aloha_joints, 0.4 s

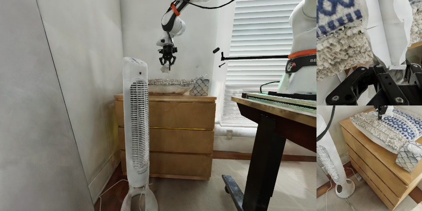R joints -16 32 -17 -91 11 121 -117, 596 -344 208, 0 0 -100, -99 17 0, 34. Camera 492 550 93, 19 -96 -20, -98 -20 0
[-0.283, 0.553, -0.296, -1.583, 0.190, 2.106, -2.046, 0.38]

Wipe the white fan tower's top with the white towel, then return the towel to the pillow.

[-0.280, 0.540, -0.298, -1.599, 0.181, 2.106, -2.039, 0.00]
